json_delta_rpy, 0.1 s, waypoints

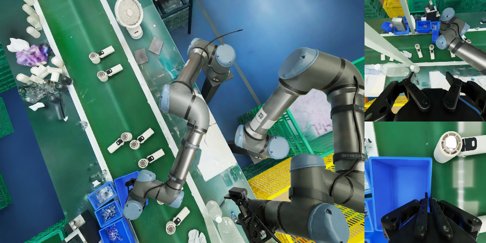R 753 172 40, 6 -11 -99, -99 10 -7, 4. L 374 339 433, 48 1 -88, -3 -100 -2, 88. Camera 434 58 1071, -6 -13 -99, -90 44 0

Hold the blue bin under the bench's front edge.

{"right": {"position": {"x": 0.2, "y": -0.1, "z": 5.3}, "rotation": {"roll": -0.1, "pitch": 0.2, "yaw": 0.2}, "grip": 0.00}}
